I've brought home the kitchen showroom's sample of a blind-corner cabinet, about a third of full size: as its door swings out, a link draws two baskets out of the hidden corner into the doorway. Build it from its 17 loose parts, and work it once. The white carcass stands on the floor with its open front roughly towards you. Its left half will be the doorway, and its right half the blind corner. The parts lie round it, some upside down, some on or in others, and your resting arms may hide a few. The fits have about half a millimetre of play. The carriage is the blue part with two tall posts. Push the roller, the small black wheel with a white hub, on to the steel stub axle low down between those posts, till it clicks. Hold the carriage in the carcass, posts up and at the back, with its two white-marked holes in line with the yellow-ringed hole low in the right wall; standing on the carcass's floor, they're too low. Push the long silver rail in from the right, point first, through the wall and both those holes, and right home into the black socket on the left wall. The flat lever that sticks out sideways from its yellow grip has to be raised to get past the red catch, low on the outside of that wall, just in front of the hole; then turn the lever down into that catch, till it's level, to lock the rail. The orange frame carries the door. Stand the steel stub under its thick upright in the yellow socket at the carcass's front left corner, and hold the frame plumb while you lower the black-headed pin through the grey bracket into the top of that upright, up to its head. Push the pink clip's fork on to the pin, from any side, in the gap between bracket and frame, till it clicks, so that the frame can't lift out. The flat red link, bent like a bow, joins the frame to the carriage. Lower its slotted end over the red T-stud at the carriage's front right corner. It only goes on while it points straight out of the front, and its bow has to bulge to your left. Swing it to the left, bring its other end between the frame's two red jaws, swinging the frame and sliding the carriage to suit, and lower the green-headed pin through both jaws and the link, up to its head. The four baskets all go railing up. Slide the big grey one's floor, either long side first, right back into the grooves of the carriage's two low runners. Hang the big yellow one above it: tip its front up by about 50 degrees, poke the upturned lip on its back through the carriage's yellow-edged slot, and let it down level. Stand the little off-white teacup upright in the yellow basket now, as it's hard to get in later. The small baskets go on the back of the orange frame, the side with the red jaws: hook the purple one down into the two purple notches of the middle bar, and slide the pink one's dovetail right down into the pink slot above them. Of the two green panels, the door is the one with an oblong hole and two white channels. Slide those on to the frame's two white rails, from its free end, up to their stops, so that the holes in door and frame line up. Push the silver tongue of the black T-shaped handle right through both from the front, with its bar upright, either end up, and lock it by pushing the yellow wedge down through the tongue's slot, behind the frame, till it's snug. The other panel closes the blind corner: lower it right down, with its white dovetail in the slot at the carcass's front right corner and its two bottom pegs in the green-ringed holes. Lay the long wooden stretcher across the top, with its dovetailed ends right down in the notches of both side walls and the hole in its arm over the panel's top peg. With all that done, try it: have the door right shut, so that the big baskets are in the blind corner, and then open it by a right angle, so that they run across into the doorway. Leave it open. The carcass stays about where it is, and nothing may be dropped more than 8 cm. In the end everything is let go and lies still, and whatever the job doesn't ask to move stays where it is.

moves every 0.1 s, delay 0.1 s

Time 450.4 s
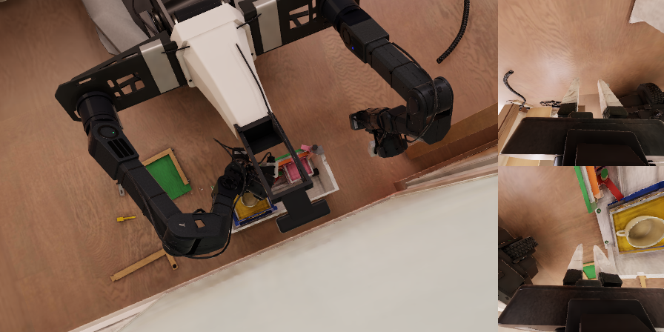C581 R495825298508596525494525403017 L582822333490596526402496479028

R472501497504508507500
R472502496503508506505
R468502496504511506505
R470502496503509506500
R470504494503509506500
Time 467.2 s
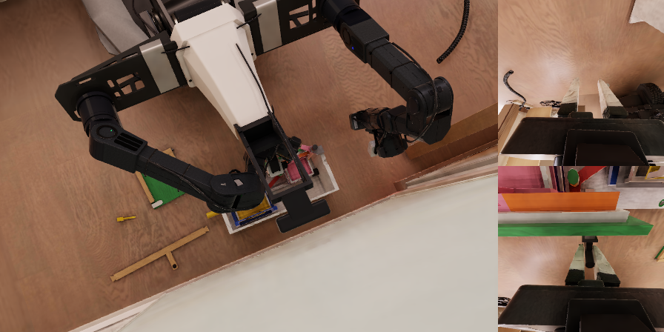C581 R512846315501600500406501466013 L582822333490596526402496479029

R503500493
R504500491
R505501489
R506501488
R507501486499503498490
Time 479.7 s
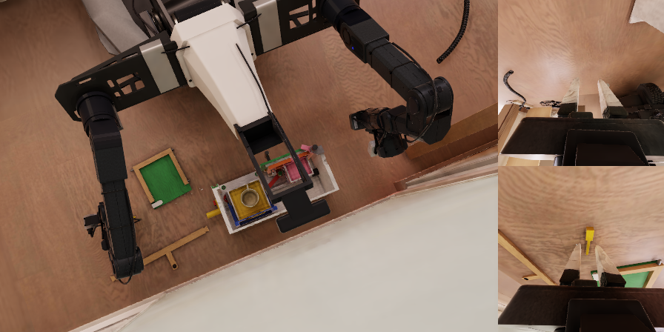C581 R398869260500600498485502599023 L582822333490596526402496479029

R500508501
R500508501
R500508501
R500507501
R501504502
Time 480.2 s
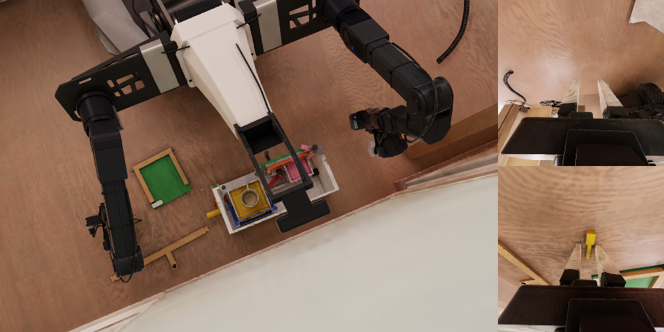C581 R398873260501600499485501599023 L582822333490596526402496479029

R500502502
R500501502500500500477
R500500501500500500477
R500500501500500501489
hold
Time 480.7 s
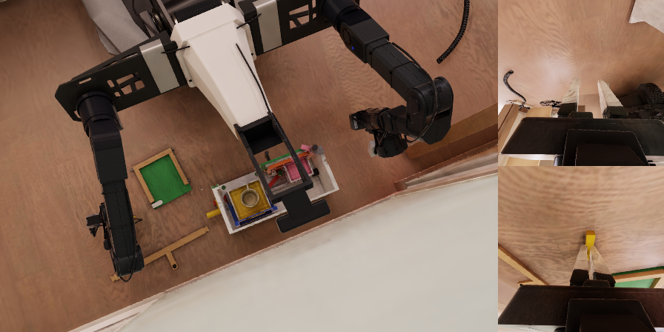C581 R398874260501600499485501599004 L582822333490596526402496479029

hold
hold
hold
hold
hold
hold
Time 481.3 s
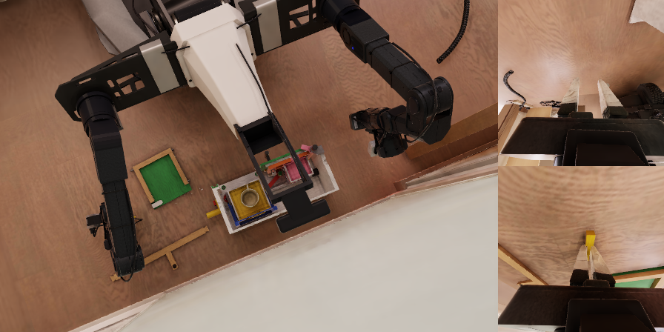C581 R398874260500600499485501599005 L582822333490596526402496479029

R501485500 L495501501503494502500
R502470500500499499495 L490503502506487504500
R502473499 L492503502505490503500
R509475499500494498495 L493504502505492503500
R519474505501489496495 L491503503506490503500
R522471507501488496495 L491504503506489503500
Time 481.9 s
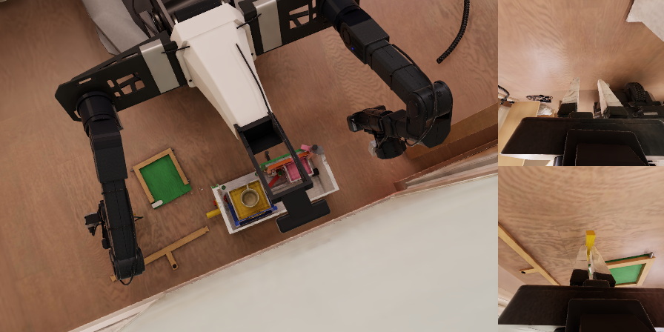C581 R400864262502600500480500598005 L579823334482593530407494463029

R526474508501487495495 L490504504507488504500
R530476509502485494495 L488504504509487504500
R524483507501489495495 L492504503507490503500
R525485507501488494495 L491504503508490503500
R528485511502484493495 L488504504510487503500
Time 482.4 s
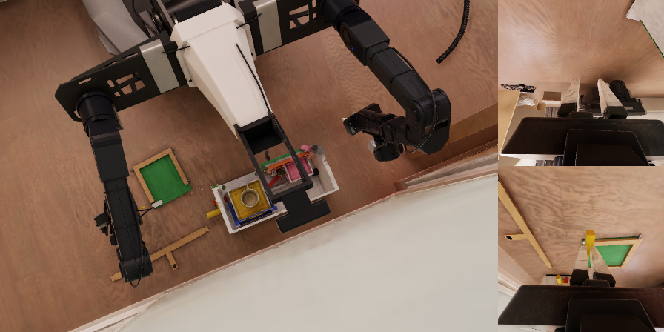C581 R412854267508600504459499591005 L574824336470588536417494445029

R522488508502489494495 L491504503507491503500
R522488508501489494495 L491504504508491503500
R526487512501485493495 L488504505511488503500
R533485516502483491495 L485505505513486504500
R534485516502483491495 L484506505513486504500
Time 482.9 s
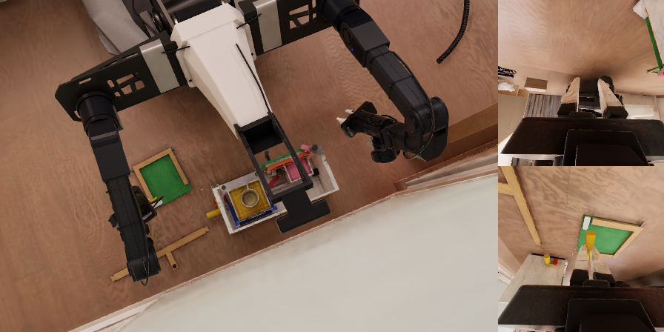C581 R424848273518598511439502579005 L569825337458581542430501428029

R534485516501483491495 L485506506514487504500
R534484516501482491495 L485505506515488504500
R533484517501482491495 L485505506515488503500
R533484517501483490495 L485505505515488503500
R521490510501490494495 L490504504510493502500
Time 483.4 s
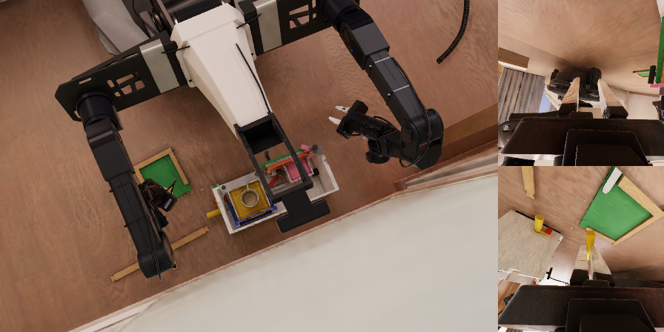C581 R440842281527594520419511557005 L563827340444568547449516416029

R520490511501490494495 L490504504510493502500
R524488514500485492495 L488504504513491502500
R521490511500489493495 L490503504510494502500
R521490512500490494495 L490504504510494502500
R524489515499486493495 L487503504514491502500
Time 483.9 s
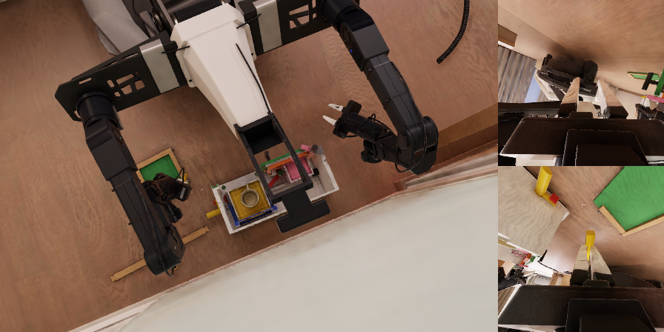C581 R450837287532591527411519541005 L558828341436558550460530414029

R521490513500489493495 L491503504510494502500
R521490512499490493495 L490504505511495502500
R524489515498487492495 L488504505514493502500
R521490514500490492495 L490504503511495502500
R521491514499490492495 L490504505512495502500
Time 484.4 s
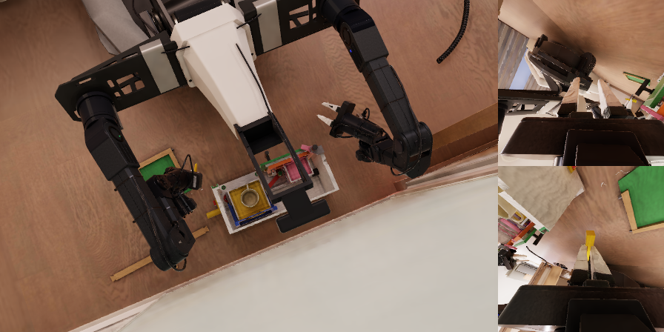C581 R461832295536587533407530522005 L554830342429547552469546417029

R524491516498487491495 L488503504515493502500
R521492515499490493495 L490503504511495502500
R521493515499490493495 L489504505512496502500
R525492518498487491495 L487503504515494501500
R522493515499490492495 L490503504511496501500
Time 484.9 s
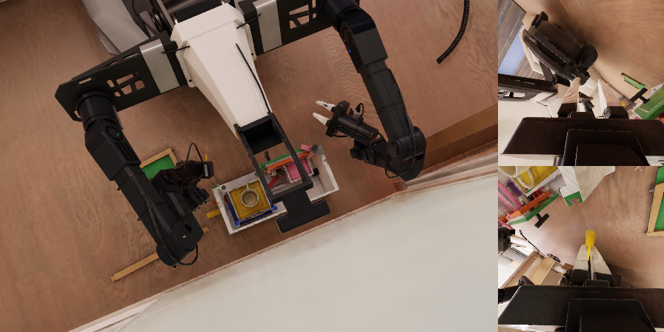C581 R472828303540583538410543501005 L549831344422533553478564427029

R521496517498490492495 L490503505512497502500
R524498521497488490495 L488503504515495502500
R520497519499491492495 L490504504512496502500
R520500520499491492495 L494503504506499501500
R524503522498488490495 L498501502
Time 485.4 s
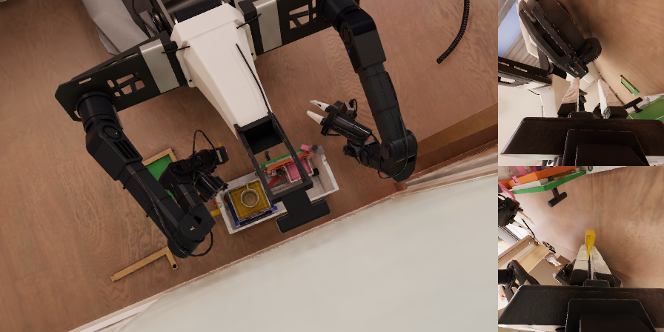C581 R481826310545579542417554487005 L545832345419523553480575437029

R520503520499490492495
R519504521499491492495
R522505525498490490495
R519505523499491491495
R519506524499491491495
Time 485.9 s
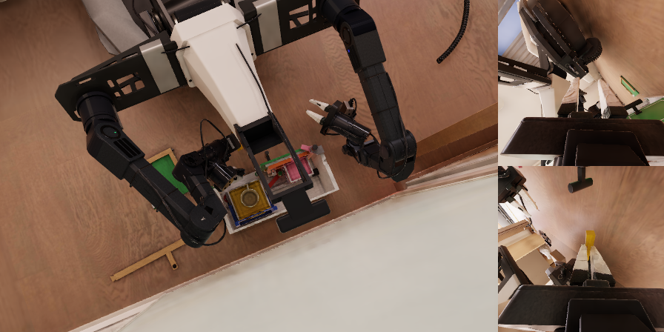C581 R491828319549574546429565472005 L545832346419523553480576438029

R522508526498490490495
R519506524499492491495
R518507526499492491495
R521509527497491489495
R520509526498492490495
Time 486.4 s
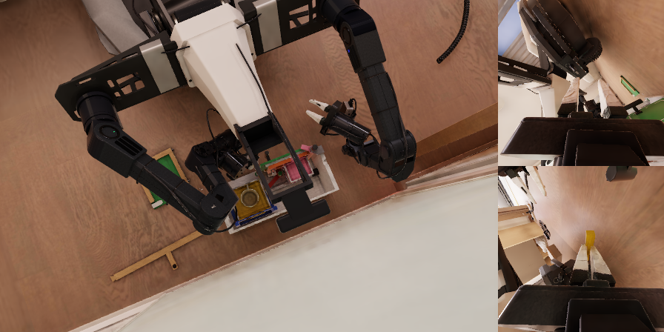C581 R501831329554568550445573460005 L545832345419522554480576438029

R520510525498492492495
R523512525497492492495
R528511527497492491495
R517508518499495494495
R518505517499495496495
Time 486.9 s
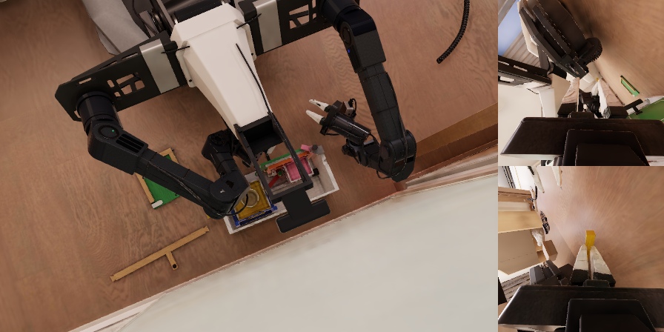C581 R513835340557562554462578450005 L545832345419522554480576438029

R524505519497494495495
R531503521496494494495
R522503517497495496495
R517502514497496497495
R516500512497497498495
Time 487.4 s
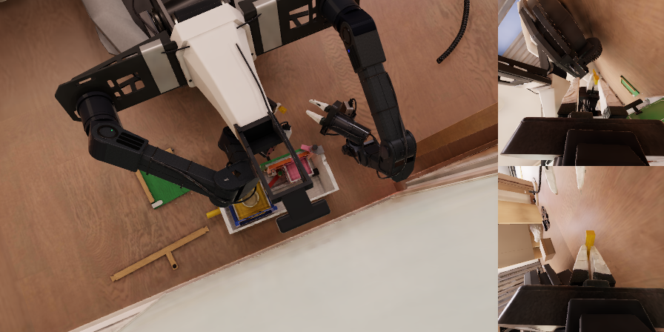C581 R523836348556561556472578444005 L545832345419522554480576438029

R516498512497497498495
R513498510498497498495
R510500508498497498495
R507501506
R506500505
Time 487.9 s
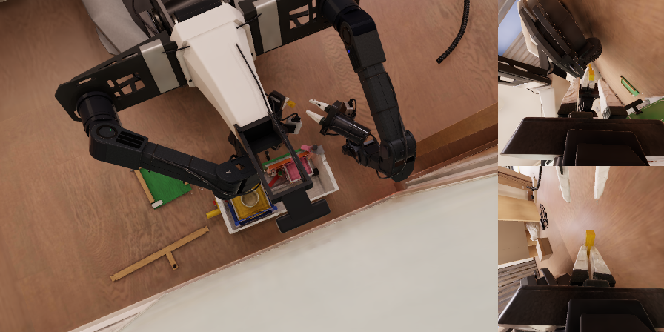C581 R530836352555562556476576440005 L545832345419522554480576438029

R506500505499498499495
R506500505
R506500505499499499495
R504501504
R501501503
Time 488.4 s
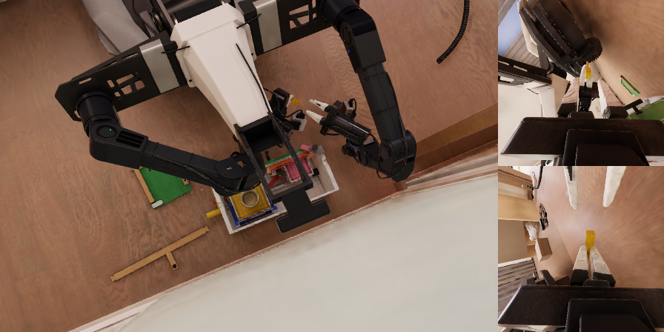C581 R533835354555562556478575438005 L545832345419522554480576438029

R499501502
hold
hold
hold
hold
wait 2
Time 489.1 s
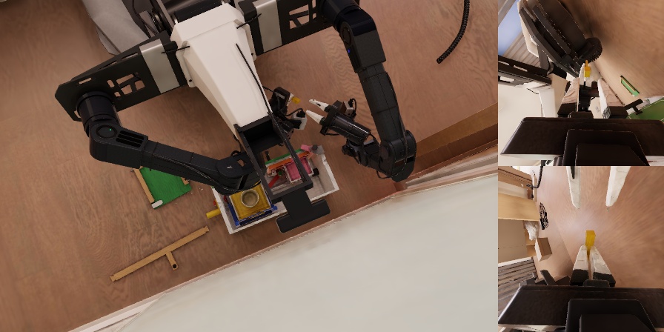C581 R533835354555562556478575438005 L545832345419522554480576438029

hold
L493501505499501500500
L488502509
L485501511500502500500
L488500511
L490501510500502500500
L494500508
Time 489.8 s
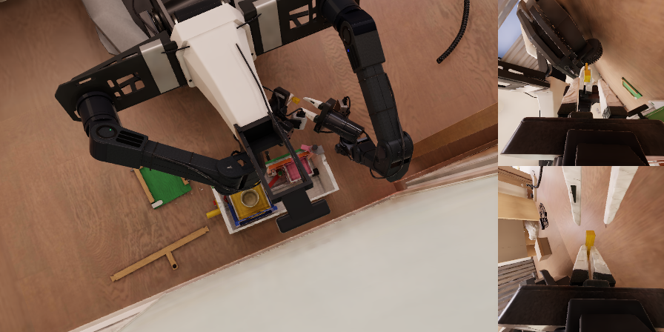C581 R533835354555562556479575438005 L540833348420524555480575437029

L495501506
L495501506
L493502506
L493501507
L494501506
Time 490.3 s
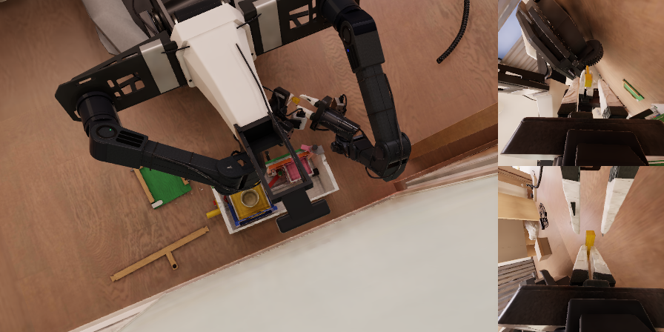C581 R533835354555562556479575438005 L538834350420524555479575437029

L497500505
L498500503
L499500502500500500472
L499500502500500500472
L500500502500500500484
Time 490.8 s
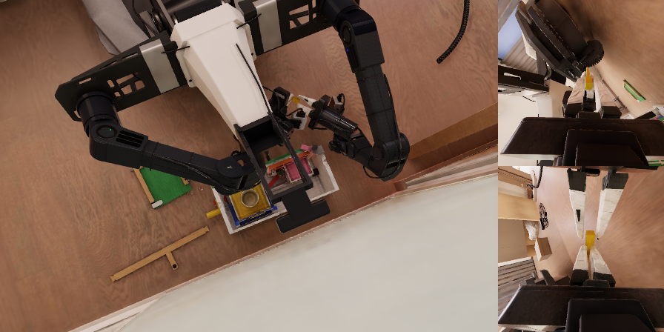C581 R533835354555562556478575438005 L537834351420524555479575437014

L500500502500500500490
L500500502500500500490
L500500502500500500490
hold
hold
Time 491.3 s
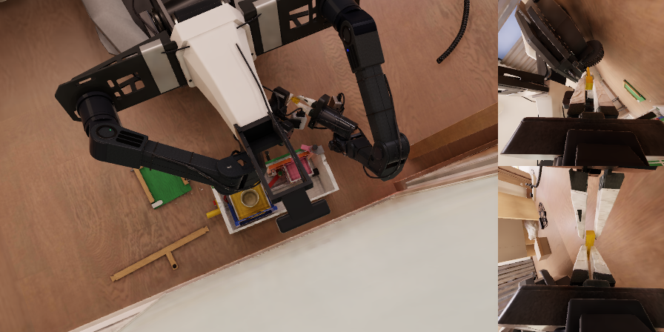C581 R533835355555562556479575438005 L536834351420524555479575437011

hold
hold
R501500499500499500514
R501500500500499500507
R501500499
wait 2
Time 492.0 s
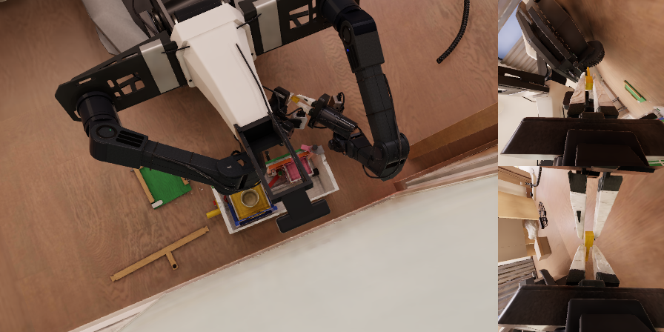C581 R533835355554562556479575438012 L536834352420524555479575438011

hold
hold
R500500500500500500511
R500500500500500499511
R500500500500500499507
hold
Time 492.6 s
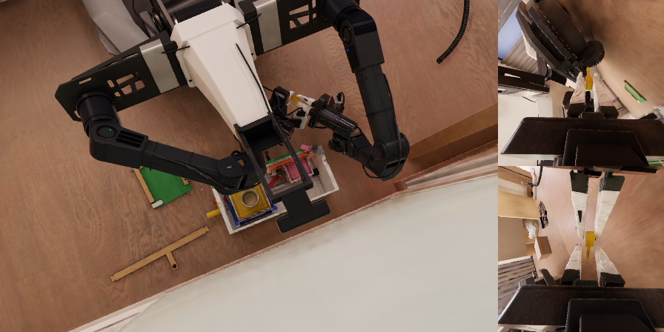C581 R533835355555562557480575437022 L536834352420524555479575438011

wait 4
R492491492
R484482483
R484480480
R484490475500501502500
R479501473502500504500
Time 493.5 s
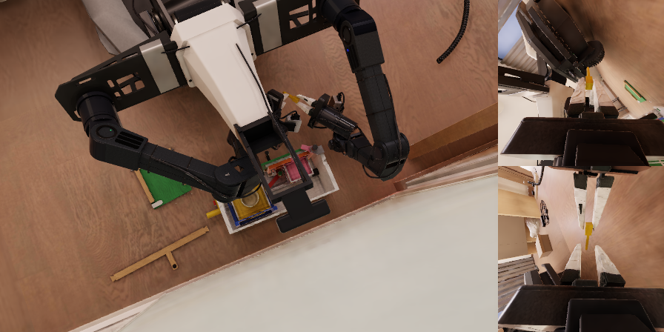C581 R527830351554562557480576438022 L536834352420524555479575438011

R477508473502500505500
R474510473501501507500
R471509477500501508500
R469509478501501509500
R466507480499502511500
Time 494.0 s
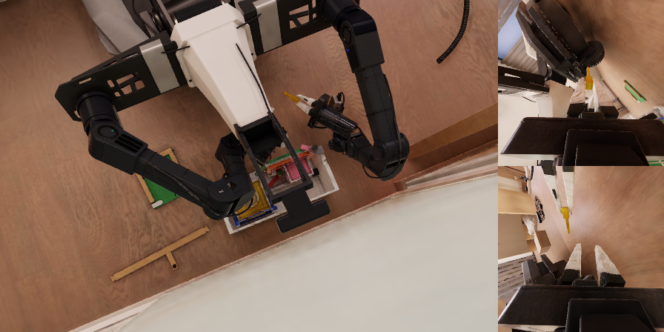C581 R515834340548565559473575439022 L536834352420524555479575438011

R465503481497504511500
R463500484497504511500
R477499490499502507500
R476502491498503507500
R471504489497504509500
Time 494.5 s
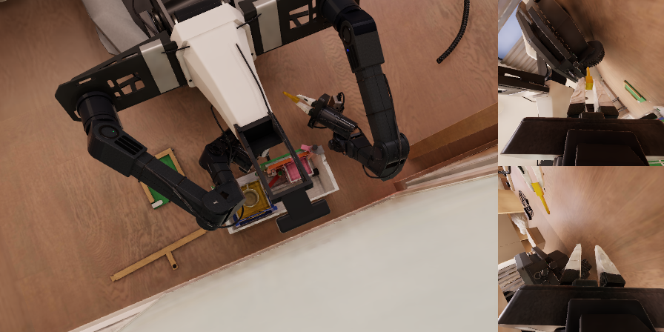C581 R500835334540573555459568439022 L536834352420524555479575438011

R461505489497504512500
R460506489497505512505
R462506489496505512505
R461507490497505512500
R475504495499503508500
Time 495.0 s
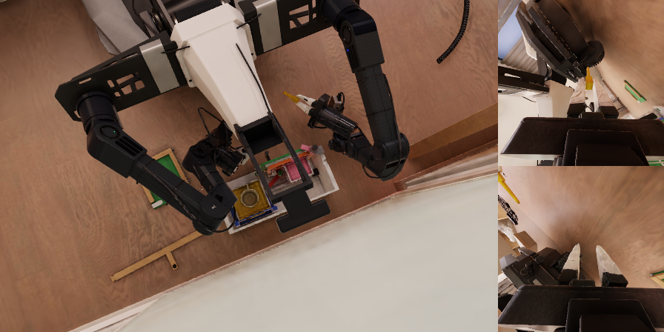C581 R484838328530583548443555439026 L536834352420524555479575438011

R474506494498503508500
R468507493497504510500
R459508492497505512500
R472505496499503508500
R473505494498503508500
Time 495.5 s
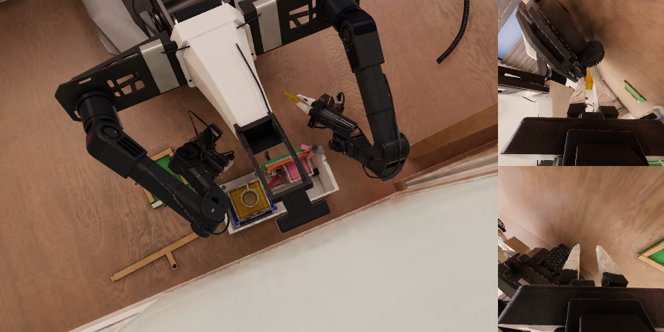C581 R470840324521588542432544441026 L536834352420524555479575438011

R469507490497505509500
R461508489497505512500
R472506494499503509500
R476506490498504507500
R473508483496505508500
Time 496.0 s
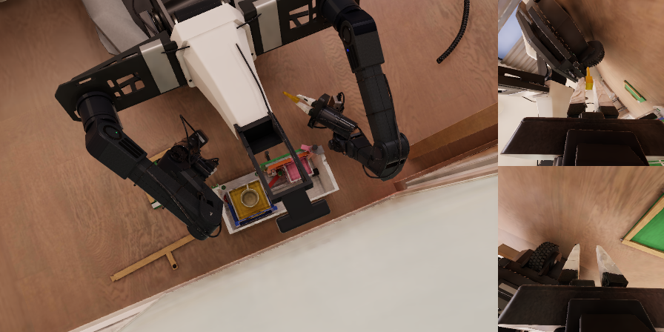C581 R458843320512592537423532444026 L536834352420524555479575438011

R466510480496506511500
R472514477496506511500
R478518473494505511500
R485519471494505510500
R492513478495504506500
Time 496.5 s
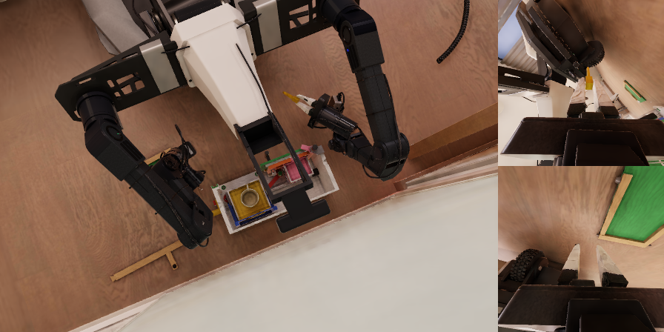C581 R445849310498595531416515448026 L536834352420524555479575438012

R497513482496503504500
R498514486496502504500
R498515486496502504500
R499513488497502503500
R499511490498502503500
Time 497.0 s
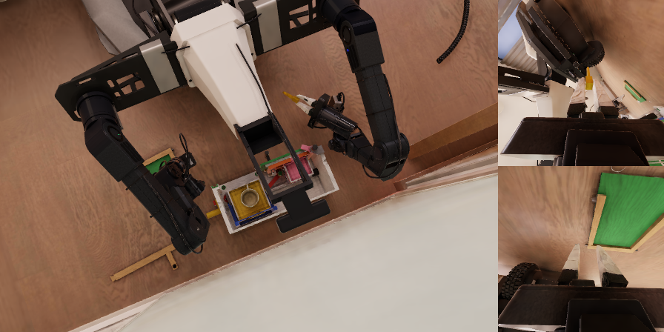C581 R443855303492596525413506450026 L536834352420524555479575438012

R499509492498501502500
R499507493498501502500
R499506494
R499506495499501502500
R499506494
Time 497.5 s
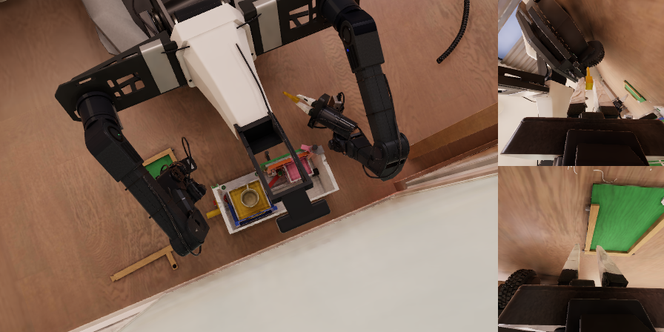C581 R443859301490597524413503451026 L536834352420524555479575438012

R499505495498501502500
R499503497
hold
hold
hold
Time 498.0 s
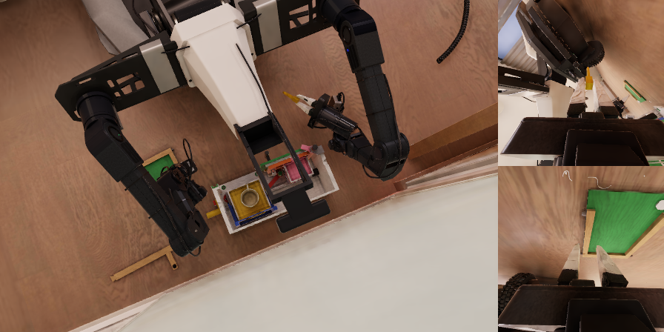C581 R442860299488597522412500452026 L536834352420524555479575438012

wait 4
R499500501 L500499499
R499499502501500500500 L501499498
R498499502
hold
L504488497493504498490
L508477495485508498490
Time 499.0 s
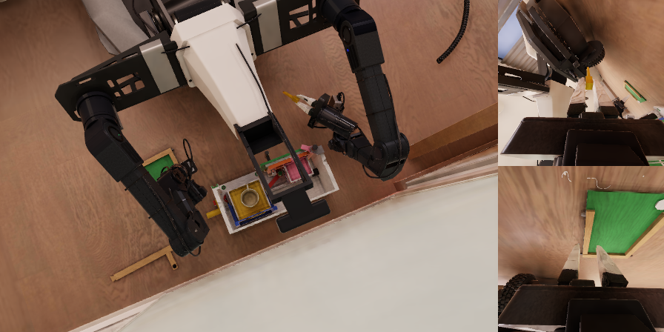C581 R442861299488597522412500452026 L537833352421525556479575437012

L509468490481510498490
L508468487481509497490
L504470486481510497490
L502471485481511497490
L498475481481511497490
